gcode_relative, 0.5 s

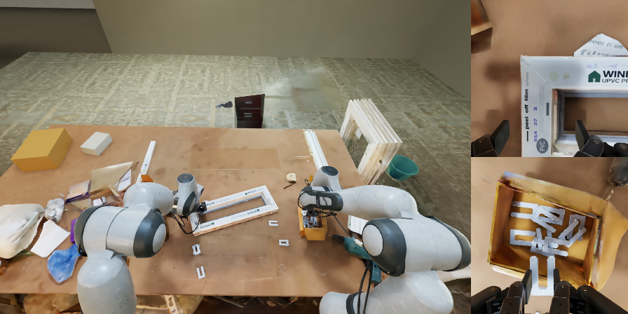R 510 -379 122, -1 0 -100, -99 -11 1, 29. L 526 236 55, -1 0 -100, 31 -95 0, 80. Camera -49 50 1151, 69 -4 -73, -3 -100 2

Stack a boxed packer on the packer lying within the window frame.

T1 G91 G1 X-3.5 Y68.6 Z-13.5 A0.2 B-0.2 C14.8 S0.3
T2 G91 G1 X0.0 Y0.0 Z0.0 A0.0 B0.0 C0.0 S80.0
